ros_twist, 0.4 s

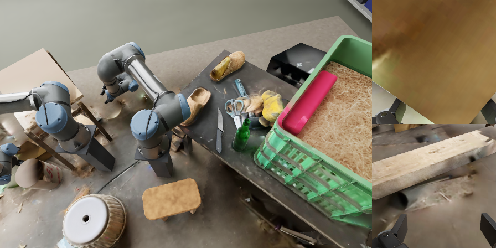R 469 339 101, -49 66 -57, 80 60 0, 87. L -54 728 51, 25 -5 -97, -2 -100 4, 87. Camera -388 -448 1364, 48 10 -87, 11 -99 -5

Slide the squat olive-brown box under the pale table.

right_twist: {linear: {x: 0.000, y: 0.000, z: 0.000}, angular: {x: 0.00, y: 0.00, z: 0.00}}
right_gripper: {position: 0.087}
left_twist: {linear: {x: 0.116, y: -0.005, z: 0.000}, angular: {x: 0.01, y: -0.12, z: 0.00}}
left_gripper: {position: 0.087}
